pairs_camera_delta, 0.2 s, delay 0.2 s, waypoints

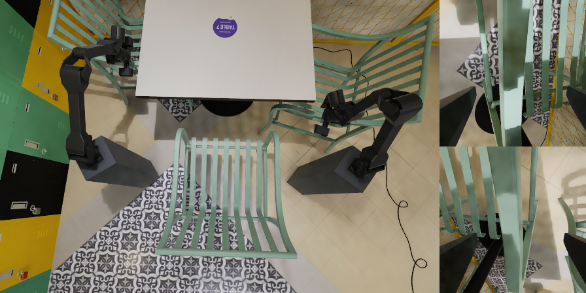R 484 -148 1184, -10 -9 99, -31 95 6, 85. L -454 -444 1252, 2 -13 99, 5 -99 -14, 86. Camera 1004, 0 -21 -98

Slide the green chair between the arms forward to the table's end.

R: position x=-2 y=+1 z=-19 rotation rx=+0.0 ry=-0.1 rz=-0.6 grip=+1 | L: position x=+0 y=+3 z=-19 rotation rx=-0.1 ry=+0.0 rz=-0.1 grip=-1
